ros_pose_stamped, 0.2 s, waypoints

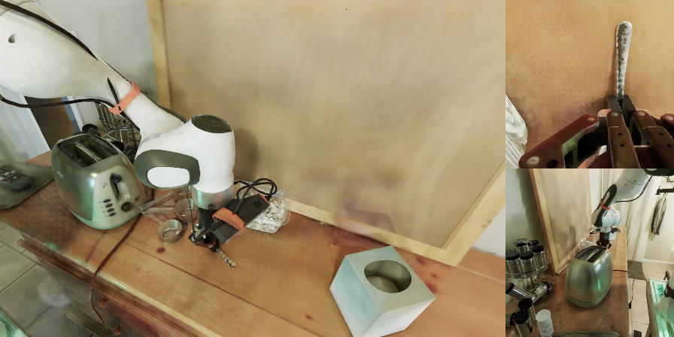R 419 -329 13, 0 0 -100, -97 24 0, 7. Camera 95 -571 544, 74 34 -58, 46 -89 6
pose: {position: {x: 0.4190, y: -0.3291, z: 0.0129}, orientation: {x: -0.617, y: 0.787, z: -0.001, w: 0.001}}
gripper: {position: 0.0074}

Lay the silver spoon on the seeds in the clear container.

pose: {position: {x: 0.4155, y: -0.3272, z: 0.0139}, orientation: {x: -0.616, y: 0.787, z: 0.000, w: -0.003}}
gripper: {position: 0.0000}
